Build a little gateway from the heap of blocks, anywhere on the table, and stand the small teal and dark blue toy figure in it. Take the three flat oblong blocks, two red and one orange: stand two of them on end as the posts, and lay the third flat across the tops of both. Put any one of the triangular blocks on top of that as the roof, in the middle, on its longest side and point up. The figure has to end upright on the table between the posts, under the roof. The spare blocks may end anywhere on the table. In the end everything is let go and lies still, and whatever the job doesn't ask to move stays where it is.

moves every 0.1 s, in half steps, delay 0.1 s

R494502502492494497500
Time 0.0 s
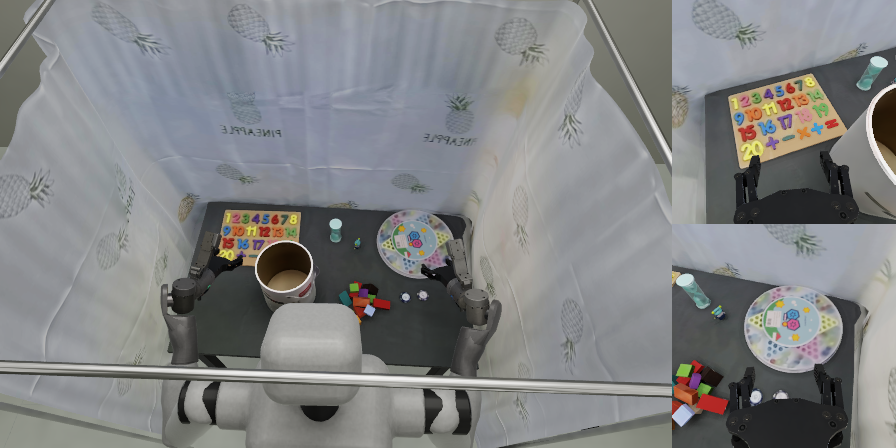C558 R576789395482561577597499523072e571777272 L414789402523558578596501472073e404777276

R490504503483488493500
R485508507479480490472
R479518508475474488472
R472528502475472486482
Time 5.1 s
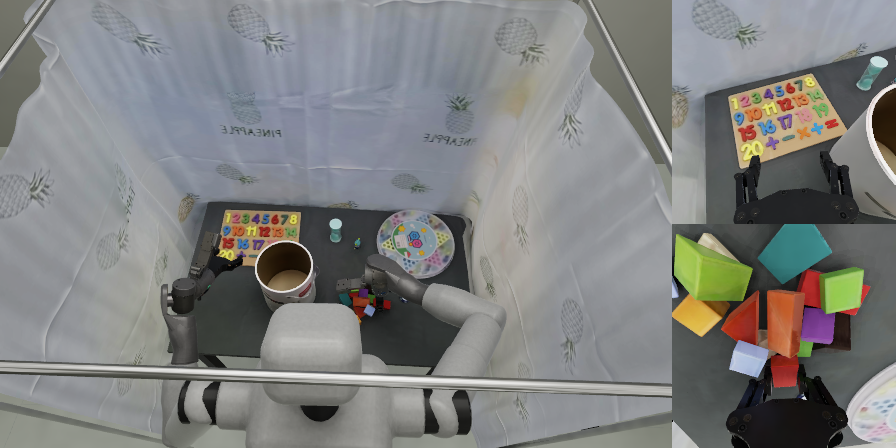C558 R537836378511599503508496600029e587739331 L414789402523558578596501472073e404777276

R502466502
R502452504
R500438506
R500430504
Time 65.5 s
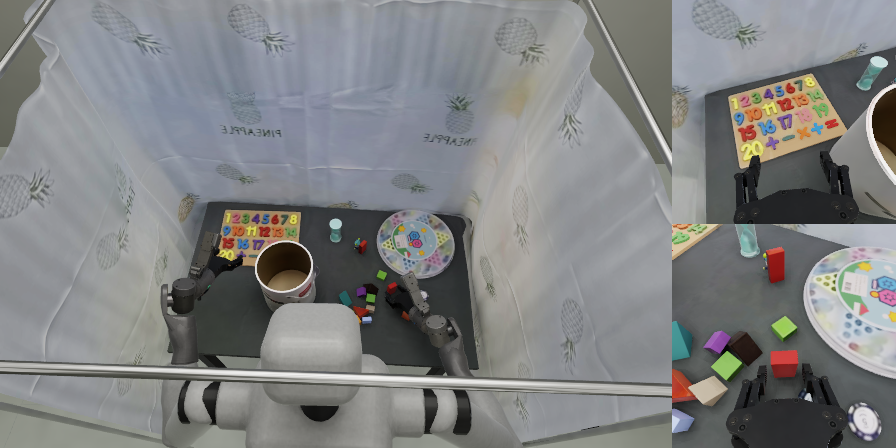C558 R547832390462557573588499547044e592766269 L414789402523558578596501472073e404777276

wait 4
R498490504488500495500
R497480508477500488500
R494464519481498488500
R491468517483498489500
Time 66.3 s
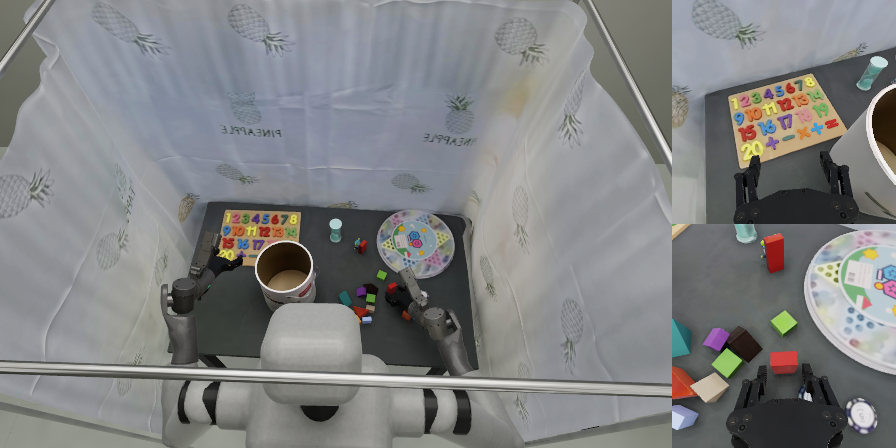C558 R547831390465567565588500547044e593765272 L414789402523558578596501472073e404777276

R495480512492498495470
R495486510500498498470
R498498500500500500480
R500498500500500500487
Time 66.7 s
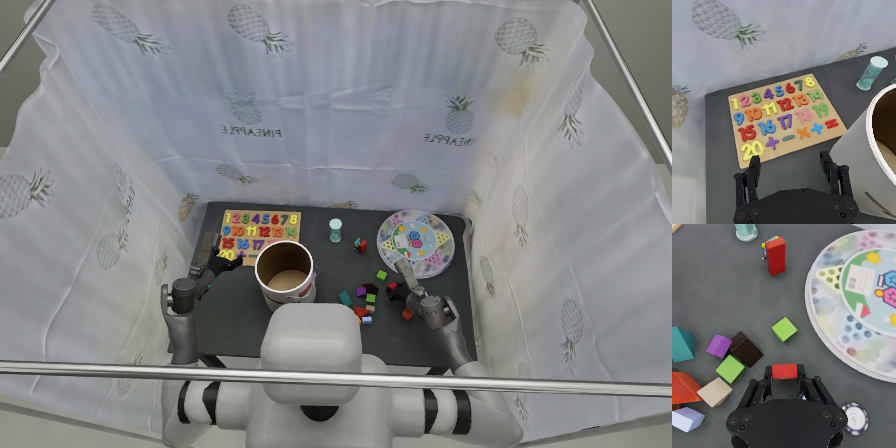C558 R546828392467572561588500548028e593765276 L414789402523558578596501472073e404777276

R500498500500500500487
R500498500500500500487
R500492500
R500484500
R500472500
R502466500
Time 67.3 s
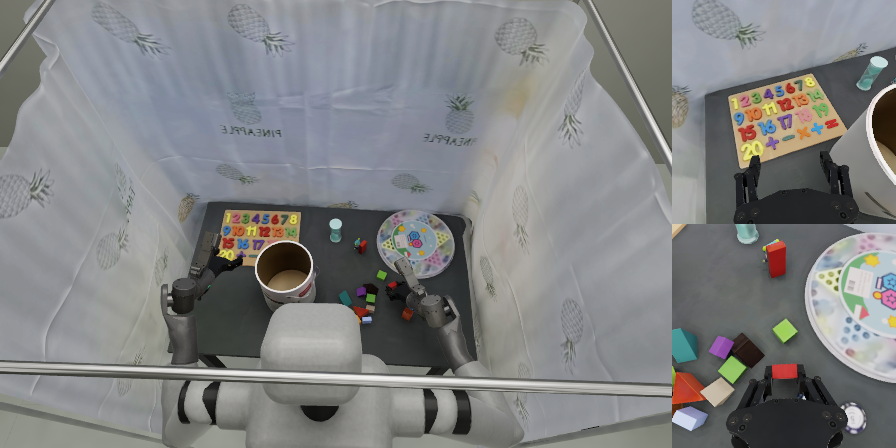C558 R546826391467572561588500548028e594765276 L414789402523558578596501472073e404777276

R502464502
R502468502
R500482500
R502494500
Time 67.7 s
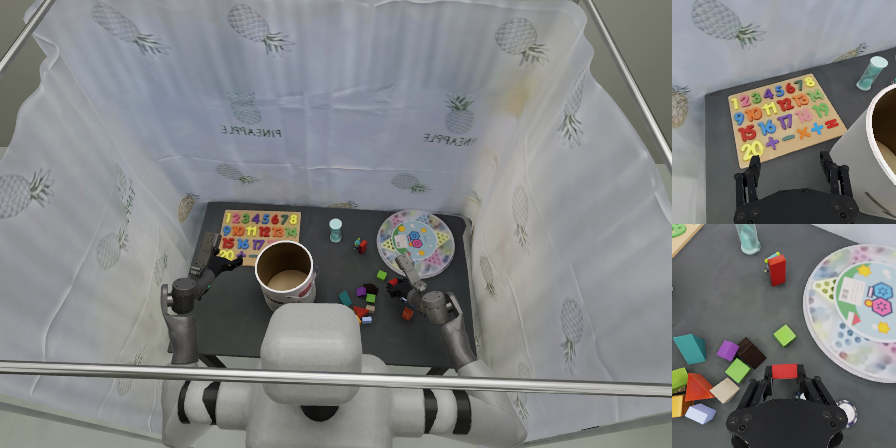C558 R546820392467572561588500548028e595764276 L414789402523558578596501472073e404777276

hold
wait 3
R498496504508498499490
R497490508514494501490
R486484529520492502490
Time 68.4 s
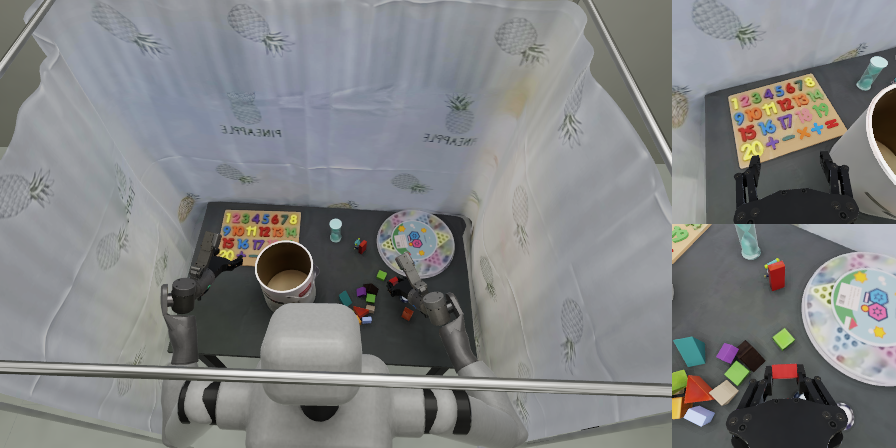C558 R546818392466569564587498549028e595763276 L414789402523558578596501472073e404777276

R476480550524490502490
R477484542518492500490
R476484544512494501490
R468482555512492501490
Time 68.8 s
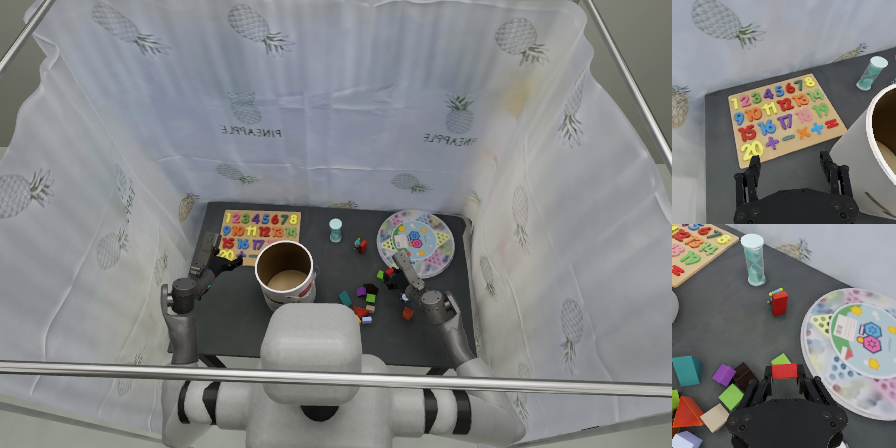C558 R542815400462560570584491553028e594764279 L414789402523558578596501472073e404777276

R463478563514492501490
R463482565512494499490
R461484565510494499490
R459482566510492501490
